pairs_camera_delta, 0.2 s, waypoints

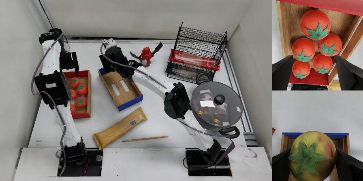R -137 -151 1019, -43 -41 80, 87 -43 25, 64. L -356 -88 999, -3 41 91, 96 -25 14, 69. Camera 951, 1 -49 -87

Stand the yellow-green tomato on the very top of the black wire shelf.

R: position x=+0 y=-2 z=-6 rotation rx=+0.4 ry=-0.4 rz=+0.2 grip=-6 | L: rotation rx=+0.1 ry=+0.0 rz=+0.0 grip=-1
